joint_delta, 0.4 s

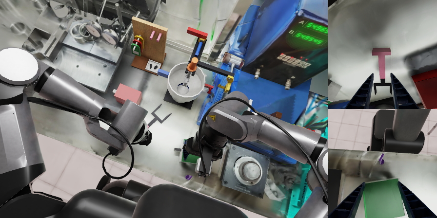R joints -96 -47 100 -98 61 -74 -33, 234 -100 85, -47 -2 -88, -7 100 2, 67. L joints -87 60 -99 -132 -119 -62 15, 277 123 50, 12 -6 -99, 43 90 0, 34. Camera 159 44 882, 26 3 -96, 33 -94 6

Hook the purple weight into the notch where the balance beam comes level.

R527468495514451499514461 L500500500500500500500501
